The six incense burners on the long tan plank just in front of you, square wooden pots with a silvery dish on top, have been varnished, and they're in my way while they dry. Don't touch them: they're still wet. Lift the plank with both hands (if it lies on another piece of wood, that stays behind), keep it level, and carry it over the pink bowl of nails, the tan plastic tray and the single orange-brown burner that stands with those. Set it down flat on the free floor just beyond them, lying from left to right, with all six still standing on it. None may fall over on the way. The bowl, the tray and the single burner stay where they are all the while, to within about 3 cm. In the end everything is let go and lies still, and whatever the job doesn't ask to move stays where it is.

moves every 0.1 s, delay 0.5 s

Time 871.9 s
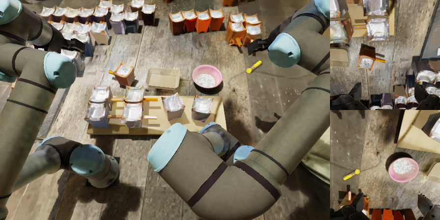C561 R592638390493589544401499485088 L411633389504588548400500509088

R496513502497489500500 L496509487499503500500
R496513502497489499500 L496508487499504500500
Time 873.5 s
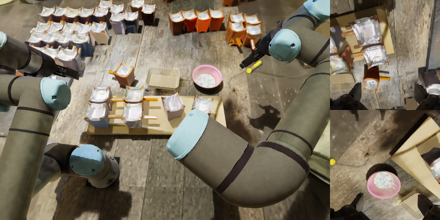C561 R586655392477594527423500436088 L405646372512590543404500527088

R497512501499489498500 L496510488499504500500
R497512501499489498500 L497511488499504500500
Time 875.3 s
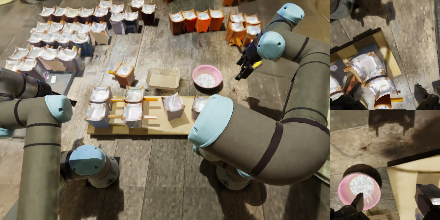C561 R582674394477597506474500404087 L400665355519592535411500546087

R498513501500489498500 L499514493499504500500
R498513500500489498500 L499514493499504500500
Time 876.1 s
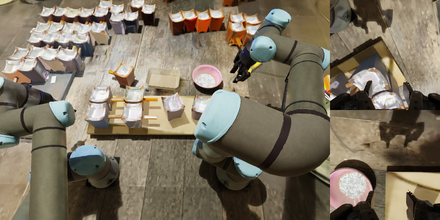C561 R581683394481598500501500400055 L398674350521593532416501554055

R498513500501489498500 L500515495499504500500
R499512500501489498500 L500515496499504501500
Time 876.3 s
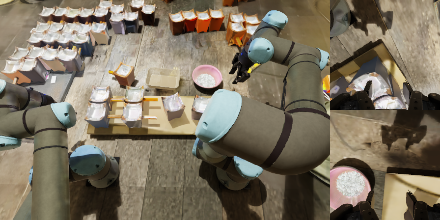C561 R580685394483599499507500400055 L398677349521593531417500556055

R499513501500489498500 L499515496500504501500
R498513501500489498500 L499515496500503501500
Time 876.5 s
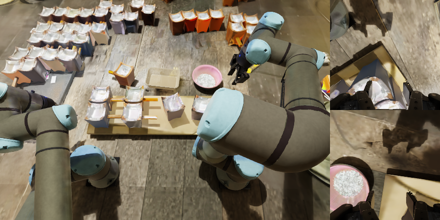C561 R580687394485599497514500401055 L398680347521593530418500558055

R498513500500489498500 L499516496499503500500
R498513500501489498500 L500515497499503500500
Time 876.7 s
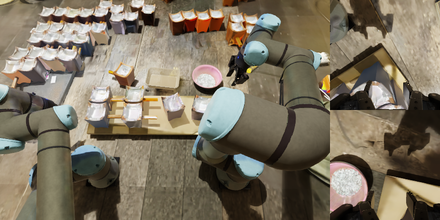C561 R580689394486599497521500402055 L398683347522593529420500560055

R499513500501489498500 L500515498499504500500
R499513501501489498500 L501515498500504501500
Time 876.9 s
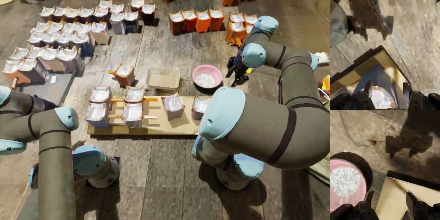C561 R580691394488599497527500404055 L398685346522593528421500562055

R499513500501489498500 L501516498499504501500
R499513500501489498500 L500516498499504501500
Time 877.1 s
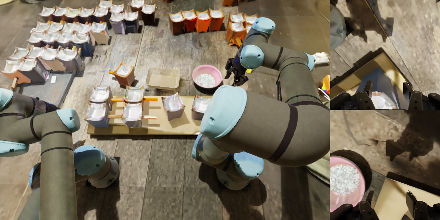C561 R579693394489599496534500406055 L397688345522593528422500563055

R499513500501489499500 L500515498499504501500
R498513501501489498500 L500516499500504501500
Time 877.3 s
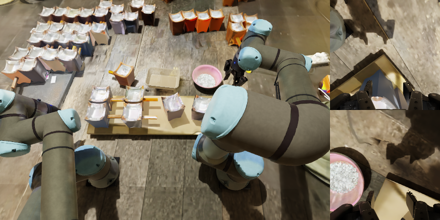C561 R579696394491599496540500408055 L397691345523594526424500565055

R498512500501489498500 L501516499500503500500
R498513500501489498500 L501516499500503500500
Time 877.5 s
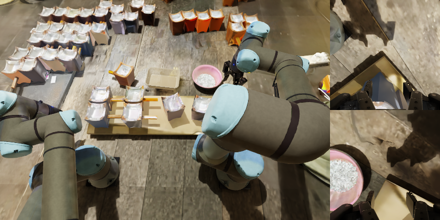C561 R579698395492600496546500411055 L398693344523594526425500567055

R499513500501490499500 L501516499499503500500
R499513500501491499500 L501515500499503501500
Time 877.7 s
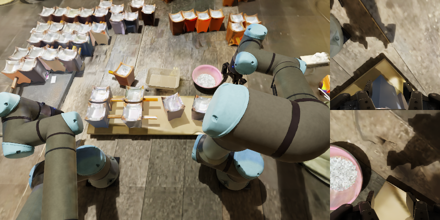C561 R579700394494600496552500415055 L398696344523594524427500568055

R499512500501494499500 L500515500
R499511500 L501514500
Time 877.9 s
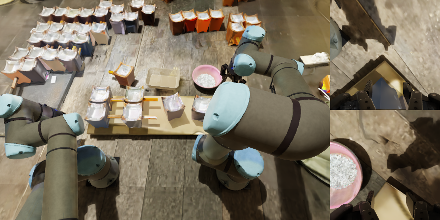C561 R579702395495600496558500418055 L398699344523594524429500570055

R499511500 L501513500
R499509500 L501511501
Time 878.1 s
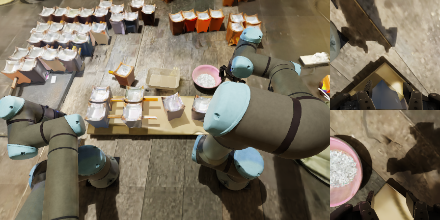C561 R578704395497600497563500422055 L398702343524594523430500571055

R499508500 L500510501
R499507500 L500509501
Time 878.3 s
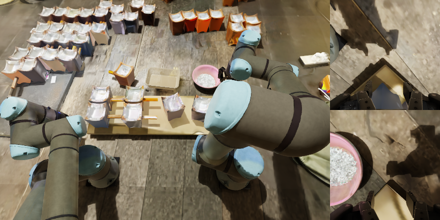C561 R578707395497600497567500426055 L398705343524595522431500573055

R499507500 L501508500
R499507500 L501508500
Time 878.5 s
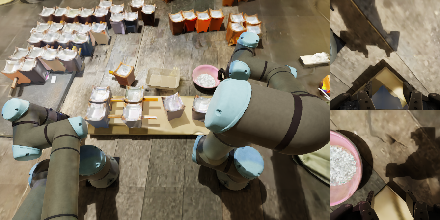C561 R578708395498600498568500427055 L398707343524595522431500573055

R499506500 L501507500
R499506500 L500506501
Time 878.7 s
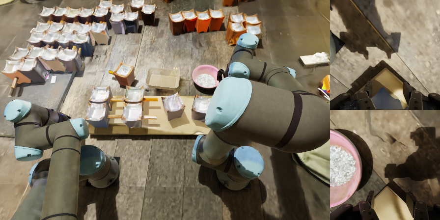C561 R578710395498600498568500427055 L398709344524595522431500573055

R499504500 L500505501
R500504500 L500505501
